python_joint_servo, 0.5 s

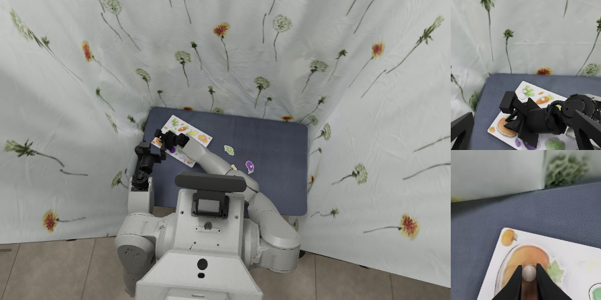R joints -30 5 61 59 -8 -25 24, 515 367 26, 19 77 -62, 97 -23 0, 13. L joints -34 9 17 -142 16 40 5, 406 321 281, 94 -1 -35, -1 -100 0, 89. Camera 37 -35 1371, 32 1 -95, 8 -100 2
right.servo_j([-0.528, 0.093, 1.072, 1.038, -0.145, -0.443, 0.426])
right.gripper.move(0.013)
left.servo_j([-0.593, 0.158, 0.304, -2.470, 0.276, 0.694, 0.086])
left.gripper.move(0.089)

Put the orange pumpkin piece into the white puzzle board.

right.servo_j([-0.542, 0.074, 1.106, 1.049, -0.196, -0.442, 0.396])
right.gripper.move(0.007)
left.servo_j([-0.591, 0.156, 0.306, -2.475, 0.277, 0.699, 0.084])
